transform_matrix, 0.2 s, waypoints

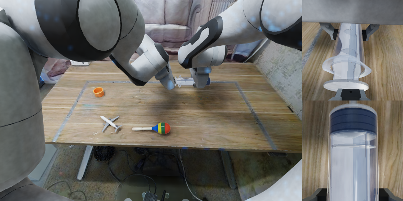R 602 -192 142, -1 0 -100, -100 -8 1, 47. L 589 -79 155, 3 -59 -80, -100 -7 1, 0. Camera -6 17 637, 68 3 -73, 3 -100 -1
right matrix: 0.078 -0.997 -0.005 0.602 -0.997 -0.078 0.000 -0.192 0.000 0.005 -1.000 0.142; gripper: 0.047
left matrix: 0.056 -0.998 0.033 0.589 -0.803 -0.065 -0.592 -0.079 0.593 0.007 -0.805 0.155; gripper: 0.000

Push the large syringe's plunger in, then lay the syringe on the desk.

right matrix: 0.083 -0.997 -0.006 0.601 -0.997 -0.083 0.001 -0.192 -0.002 0.005 -1.000 0.140; gripper: 0.004
left matrix: 0.069 -0.997 0.043 0.591 -0.817 -0.081 -0.571 -0.087 0.572 0.004 -0.820 0.153
